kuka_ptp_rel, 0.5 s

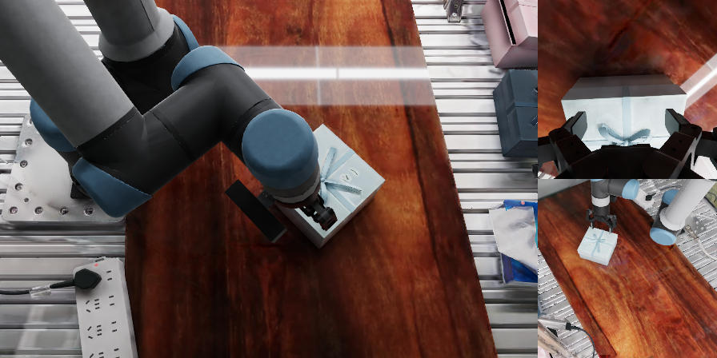R joints -228 -104 144 -128 -78 89, 333 -92 101, 13 17 -98, -68 73 3, 85. Camera 285 -351 818, 0 37 -93, 100 0 0

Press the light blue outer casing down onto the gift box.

PTP_REL {A1 15.80, A2 8.53, A3 -5.30, A4 -4.42, A5 -9.85, A6 15.71}
